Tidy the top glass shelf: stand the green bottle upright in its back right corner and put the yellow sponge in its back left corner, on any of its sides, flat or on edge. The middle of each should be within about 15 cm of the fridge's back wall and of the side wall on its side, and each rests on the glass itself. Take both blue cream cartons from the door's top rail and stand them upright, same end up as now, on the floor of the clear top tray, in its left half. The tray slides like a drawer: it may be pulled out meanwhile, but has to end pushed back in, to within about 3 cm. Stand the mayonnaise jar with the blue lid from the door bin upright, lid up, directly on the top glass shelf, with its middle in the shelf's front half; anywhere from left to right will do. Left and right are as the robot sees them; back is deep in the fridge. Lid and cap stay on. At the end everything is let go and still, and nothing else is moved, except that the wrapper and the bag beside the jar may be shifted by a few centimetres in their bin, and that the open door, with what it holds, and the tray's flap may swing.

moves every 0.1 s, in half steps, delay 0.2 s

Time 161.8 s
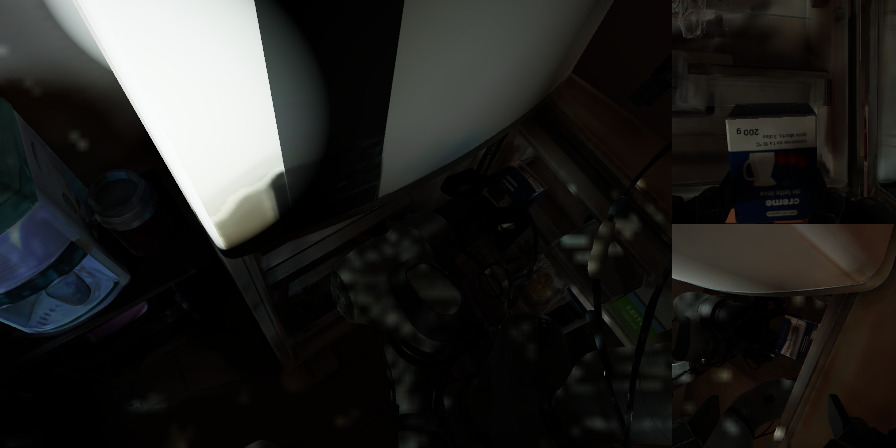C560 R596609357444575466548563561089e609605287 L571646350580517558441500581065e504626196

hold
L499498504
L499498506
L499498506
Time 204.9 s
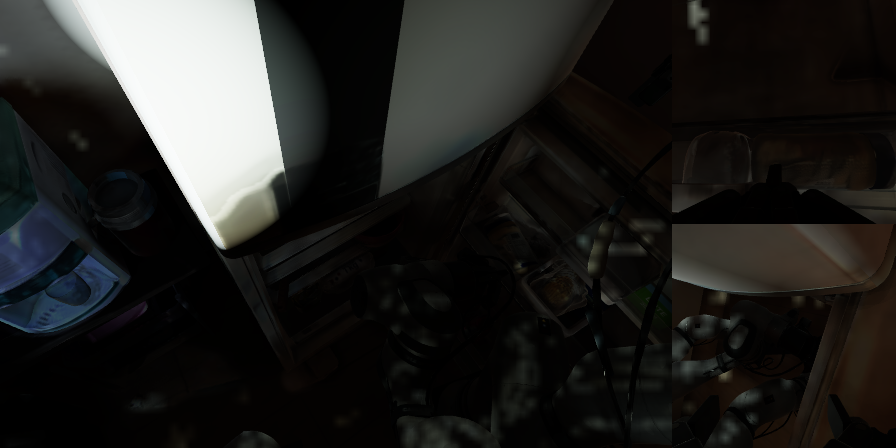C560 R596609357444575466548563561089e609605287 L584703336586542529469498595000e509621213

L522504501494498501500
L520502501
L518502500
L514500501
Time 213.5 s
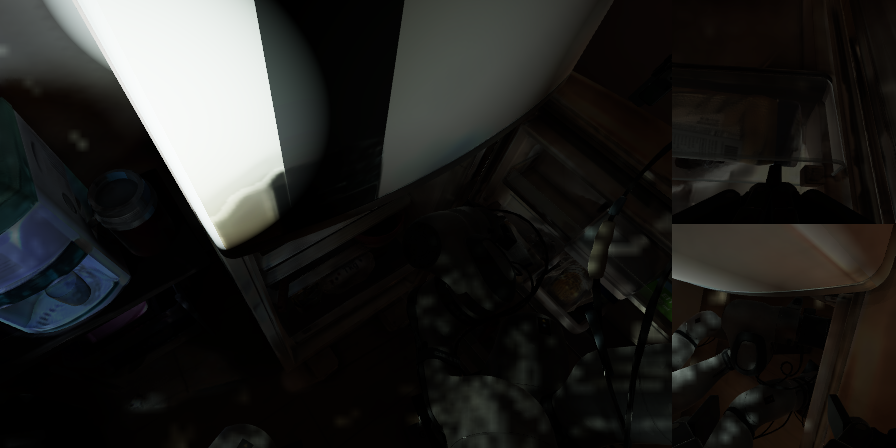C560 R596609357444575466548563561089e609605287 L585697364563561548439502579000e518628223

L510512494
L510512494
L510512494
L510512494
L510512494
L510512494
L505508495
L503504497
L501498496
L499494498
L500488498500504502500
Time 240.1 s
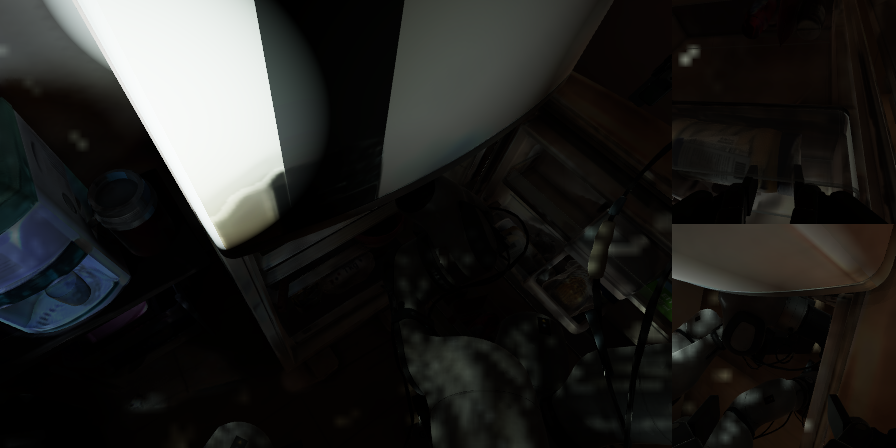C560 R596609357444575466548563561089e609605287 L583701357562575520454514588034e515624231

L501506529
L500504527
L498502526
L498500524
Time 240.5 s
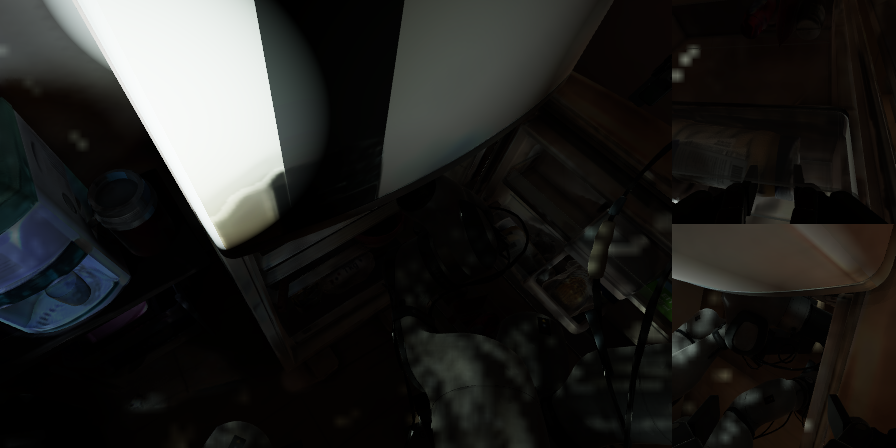C560 R596609357444575466548563561089e609605287 L583702358562576520455515588034e516624232

L498500524
L498500524
L498500524
L497500522
L495502519
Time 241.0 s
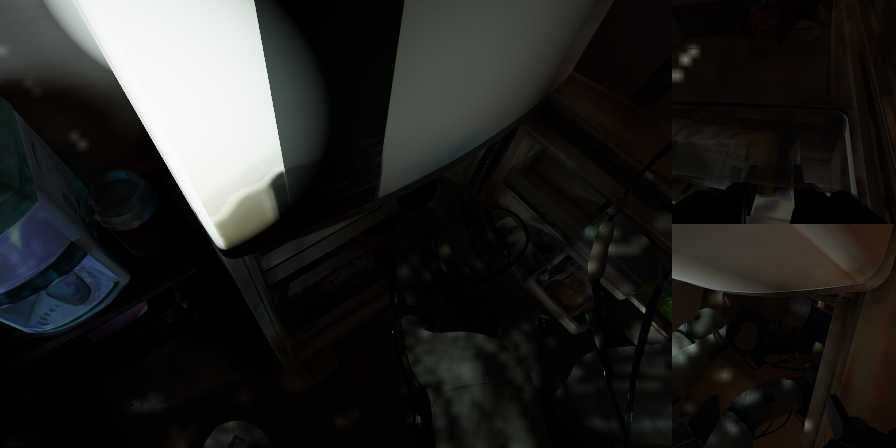C560 R596609357444575466548563561089e609605287 L583702359562576520455514588034e516624232

L496502516
L495502513
L493502511
L493502511
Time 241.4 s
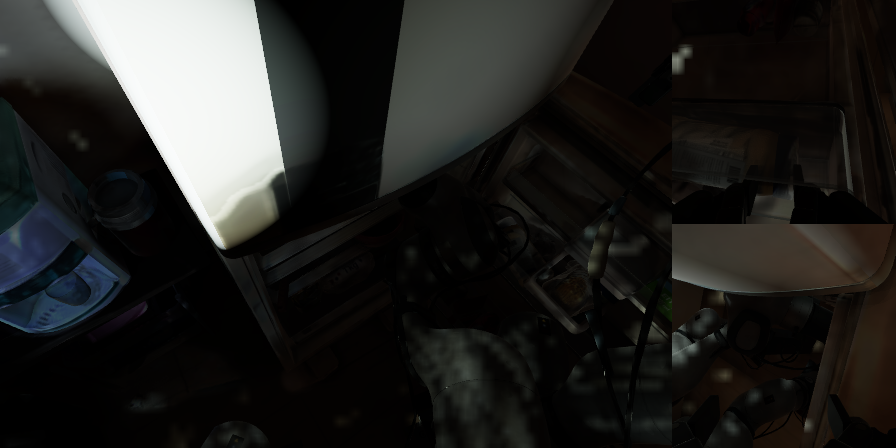C560 R596609357444575466548563561089e609605287 L584702360562575520455514588034e516625233

L493502511
L493502511
L491502510
L491502510
L491502510
L491502510
L491502510
L488496507
L483488504
L479482501
L476474498
L476476496
L481476493
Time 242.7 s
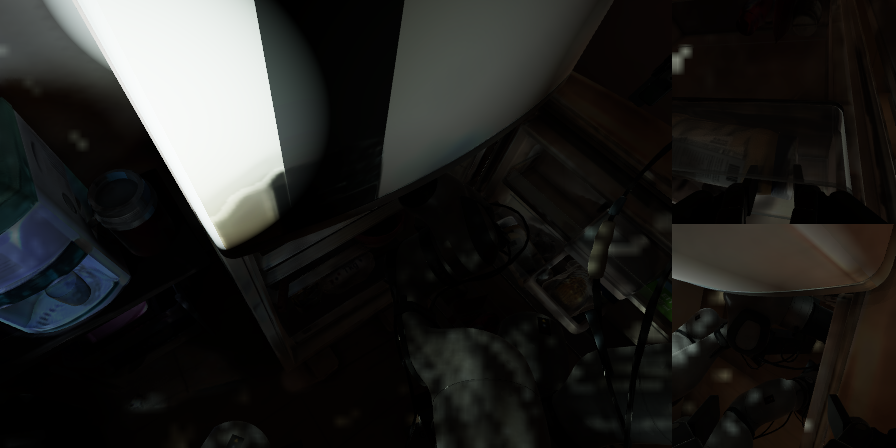C560 R596609357444575466548563561089e609605287 L583701360562576520454514588034e516625233

L485478494504508501500
L484480498506514501500
L486480499506516499500
L486478499504514499500
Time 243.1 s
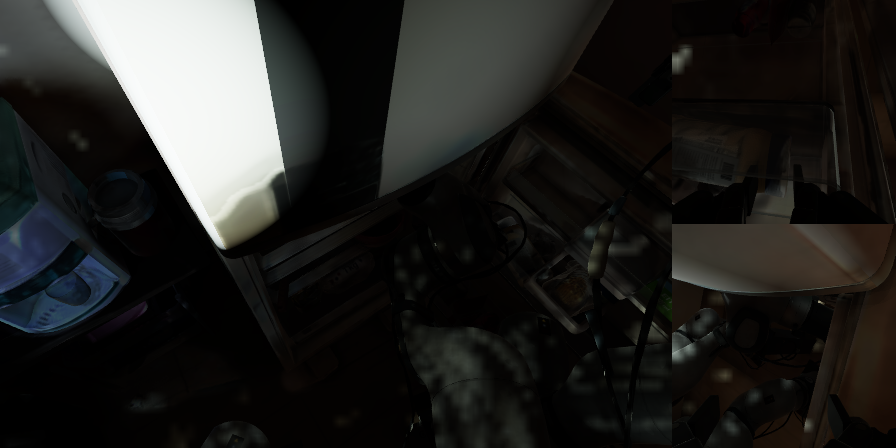C560 R596609357444575466548563561089e609605287 L582701361562576521454513588034e516625233

L490478498502510499500
L496476493502508499500
L498476491500508498500
L500476492500506498500
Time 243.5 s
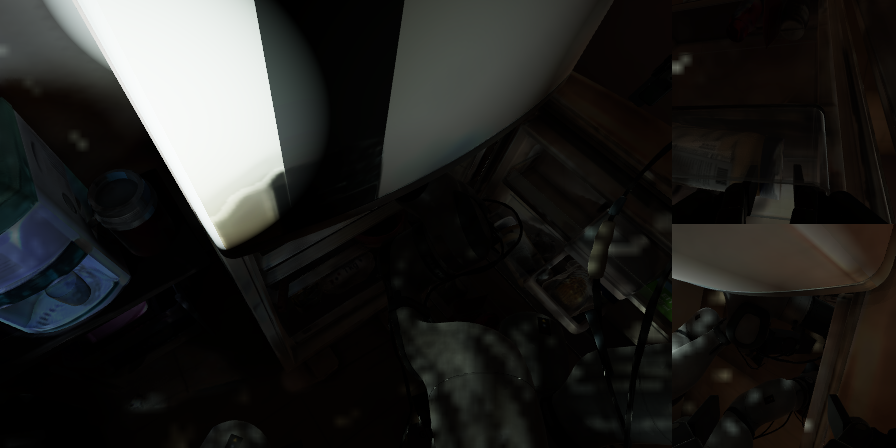C560 R596609357444575466548563561089e609605287 L580701362562576520457510590034e516625234

L498476491500506498500
L498480493
L500486492
L502492490
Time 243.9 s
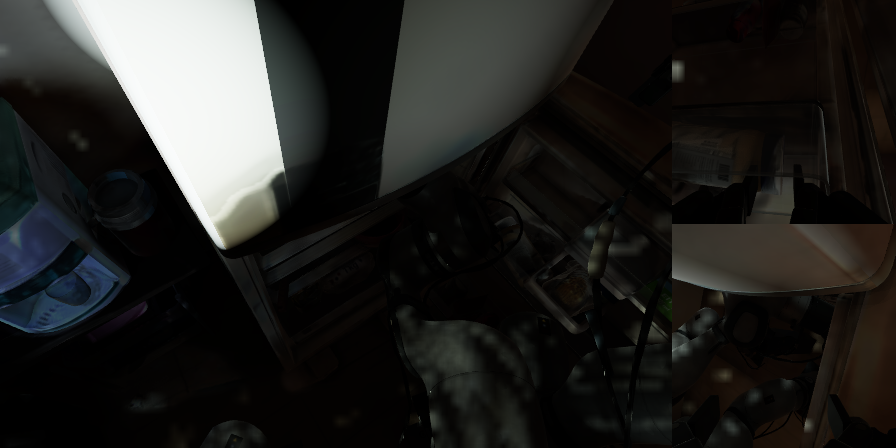C560 R596609357444575466548563561089e609605287 L580700362562576520459509591034e516624235

L502496490
L500500492
L497504495
L494506499
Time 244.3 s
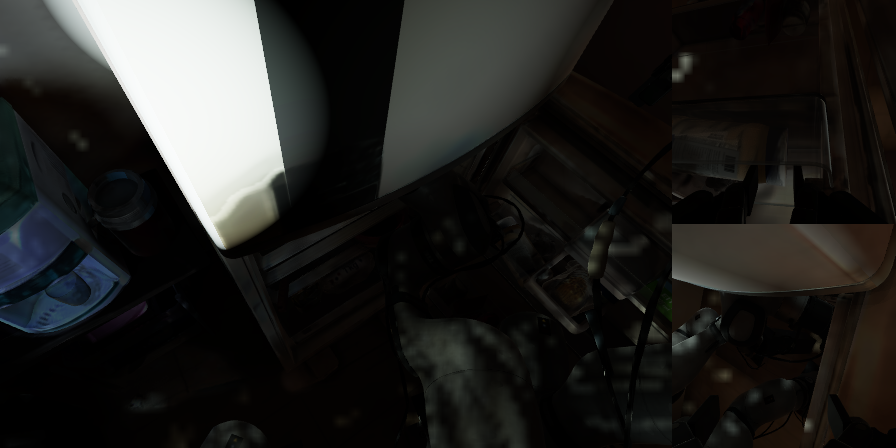C560 R596609357444575466548563561089e609605287 L581698361563576518461510592034e515623235

L494506501
L496504501
hold
hold
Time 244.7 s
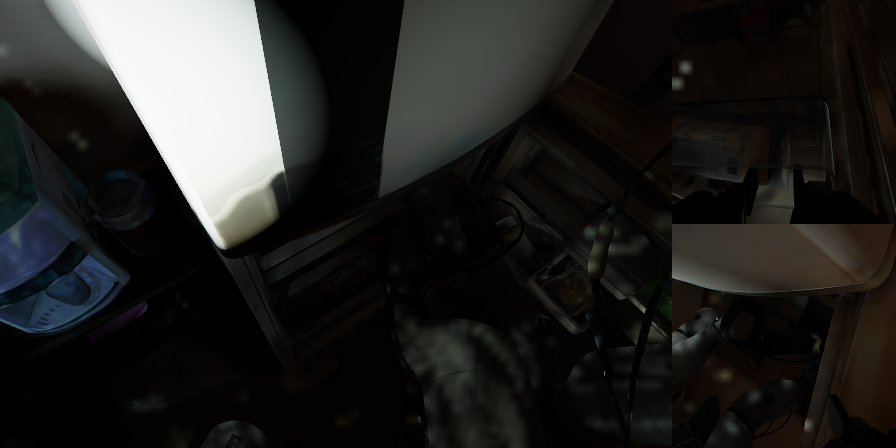C560 R596609357444575466548563561089e609605287 L580698361563576518461511591034e515623234

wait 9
L503504503
L507506506500502502500
L511510507
L512514509499504504500
L514516510
L515518514
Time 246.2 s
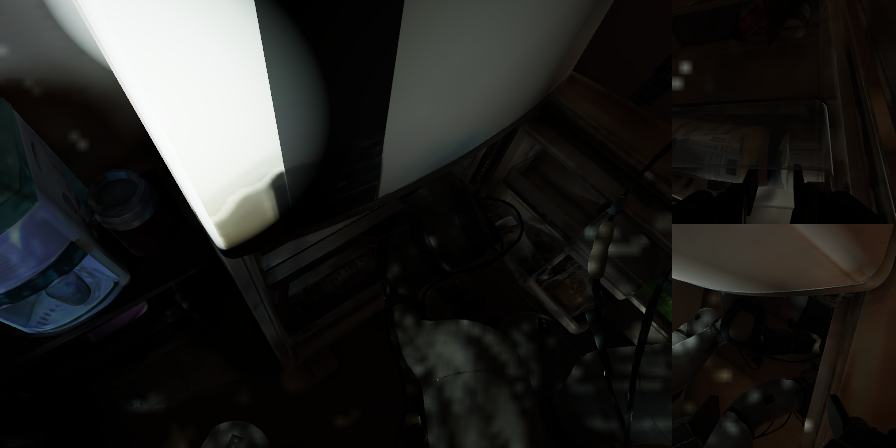C560 R596609357444575466548563561089e609605287 L580698361563576518461510591034e515623234

L515518516
L514518520
L513518522
L515520522
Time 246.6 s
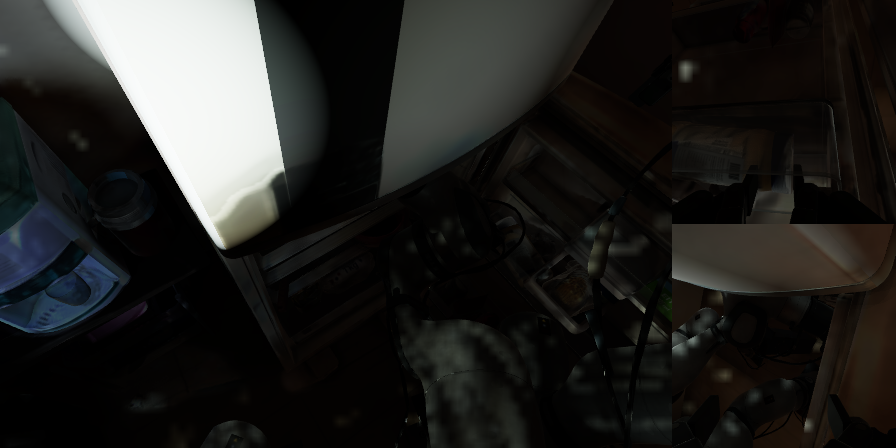C560 R596609357444575466548563561089e609605287 L581700360563576517462511592034e515623235

L513518522
L511514521
L512512519
L510510519
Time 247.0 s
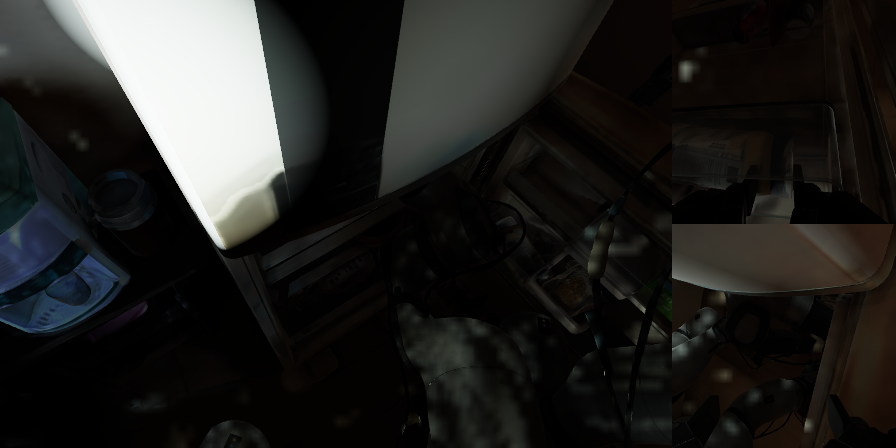C560 R596609357444575466548563561089e609605287 L582701360563576517462511592034e515623236

L510510519
L510510519
L508510516
L505508512
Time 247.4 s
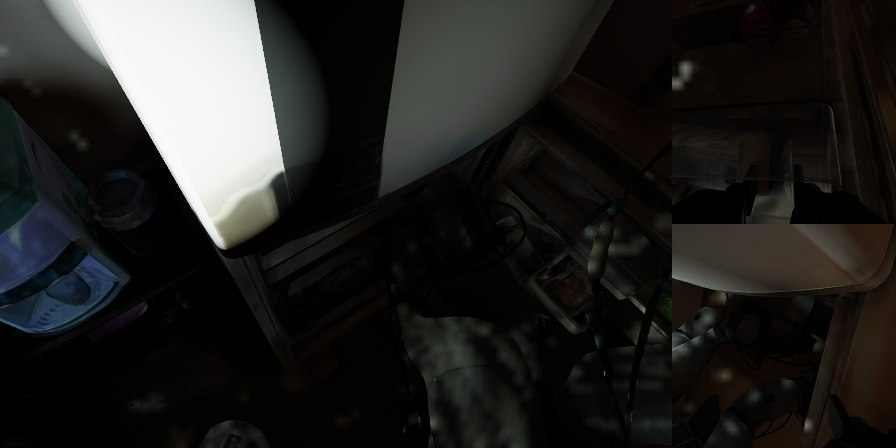C560 R596609357444575466548563561089e609605287 L582701361562576517462510592034e516624236

L505504505
hold
L501500496
L499500496
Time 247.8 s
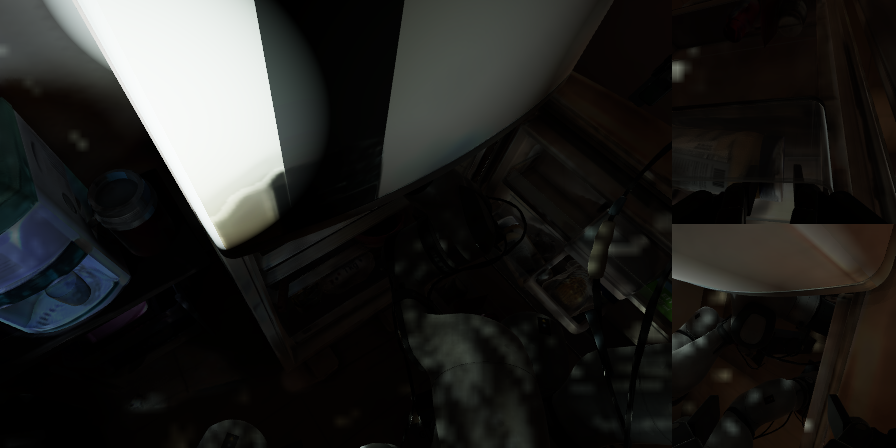C560 R596609357444575466548563561089e609605287 L583702363562577518462509592034e517626237

L499500496
L499498496
L499498496
L499498496
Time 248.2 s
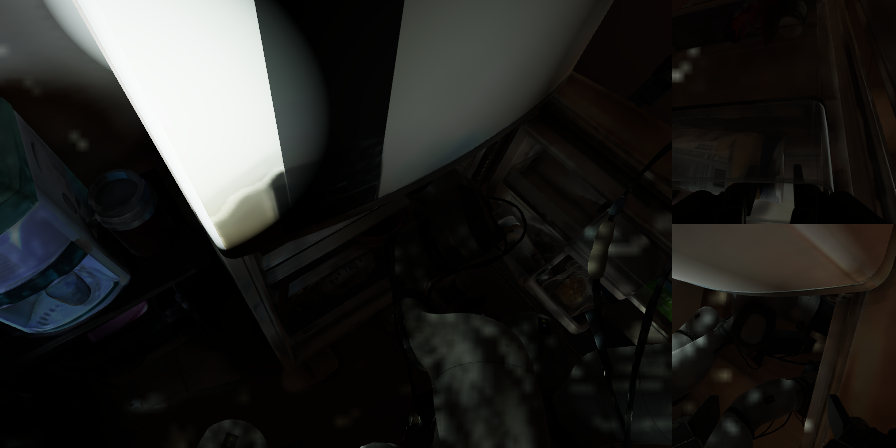C560 R596609357444575466548563561089e609605287 L583703363562577517462509592034e517626238

L499498496
hold
hold
L501500494499502498500
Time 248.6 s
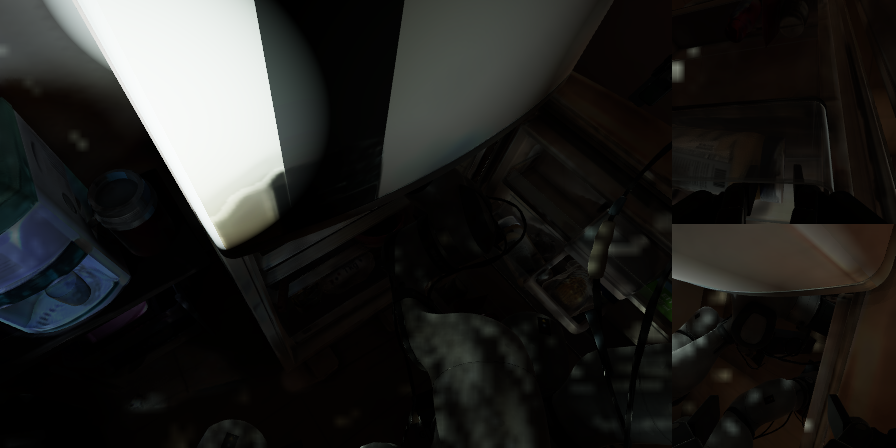C560 R596609357444575466548563561089e609605287 L583703363562577517462510592034e517626238

L504502493497504497500
L504502493
hold
hold
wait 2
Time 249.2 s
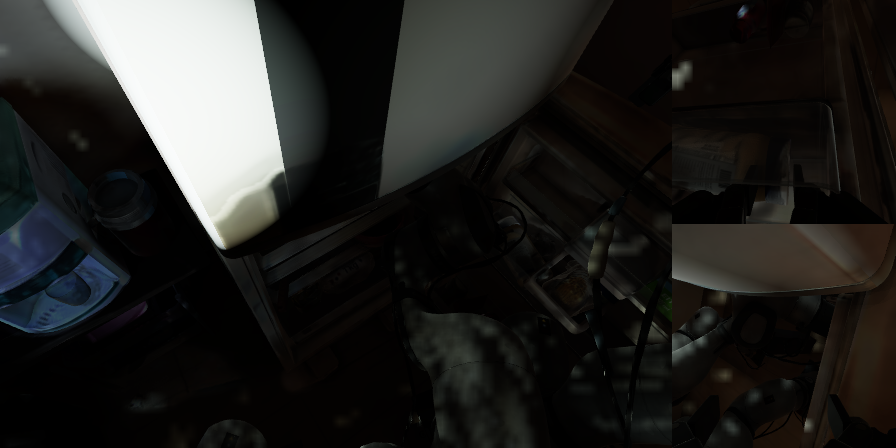C560 R596609357444575466548563561089e609605287 L584703362562577516463511592034e517626238

hold
hold
hold
hold
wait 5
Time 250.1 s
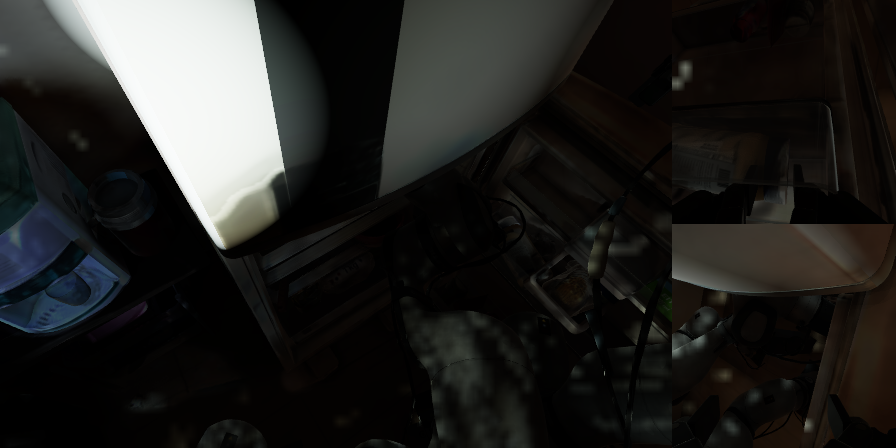C560 R596609357444575466548563561089e609605287 L584703362563576515463512592034e517626238

hold
hold
L504504501
L506506501
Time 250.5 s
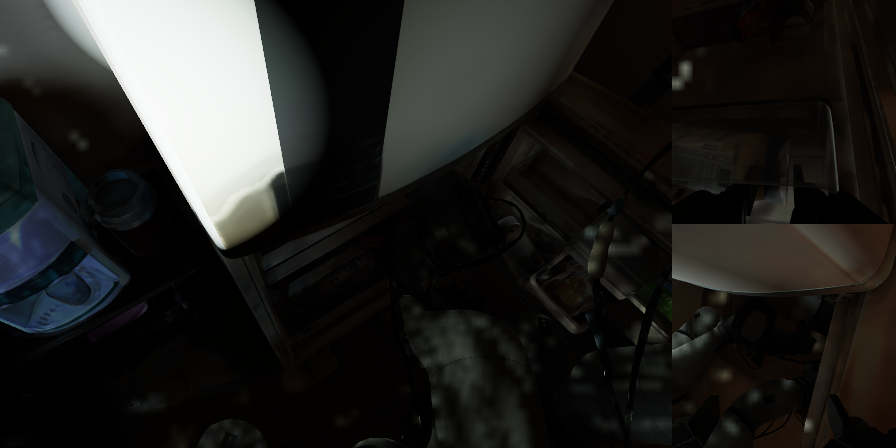C560 R596609357444575466548563561089e609605287 L584703362563576515464512593034e517626239

L506506501
L506506501
L504506501
L502506500
L502506500
L502506500
L502506500
L502506500
L502506500
L500506500
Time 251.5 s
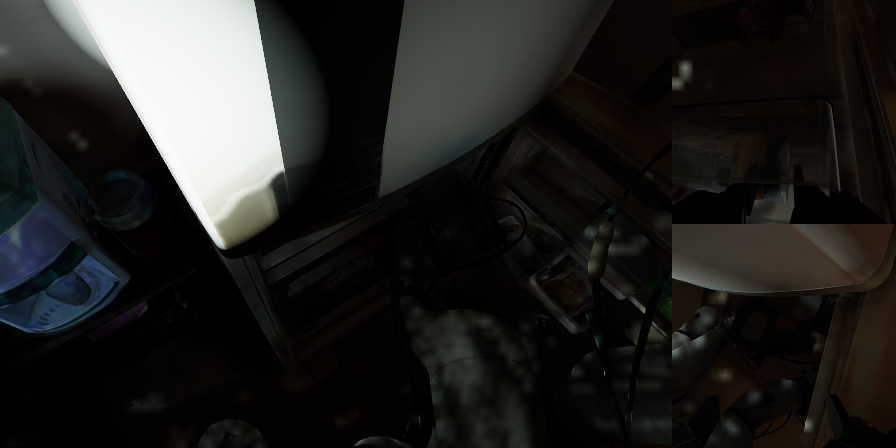C560 R596609357444575466548563561089e609605287 L584703363563576515464512593034e517626239

L500506500
L500506500
L498506500
L499506498
L499506498
L499506498
L499506498
L500506500497500505500
L500504500496500509500
L500504500493500513500
L500502502492498515500
L498502501493498513500
